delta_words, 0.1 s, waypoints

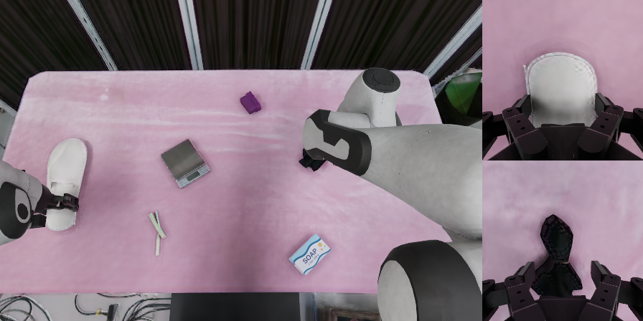R 264 794 354, 0 100 0, 24 0 -97, 67. L -502 837 192, 0 100 0, -99 0 -11, 75. Camera 861, 0 93 38, 100 0 0

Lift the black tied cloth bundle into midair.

R right 2 down 36 away 8 cw 1 close 2 L down 14 tipaway 0 close 1
